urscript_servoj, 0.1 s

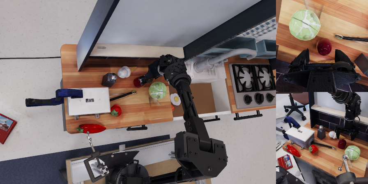R joints -18 16 16 -1 57 -38, 312 -106 175, 0 -1 -100, -35 94 -1, 52. Camera 158 247 800, 15 -43 -89, -10 -90 42
servoj([-0.3153, 0.2869, 0.2713, -0.0205, 1.0028, -0.6652])
rq_move(8)

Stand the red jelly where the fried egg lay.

servoj([-0.3073, 0.3105, 0.2863, -0.0076, 0.9782, -0.6372])
rq_move(0)
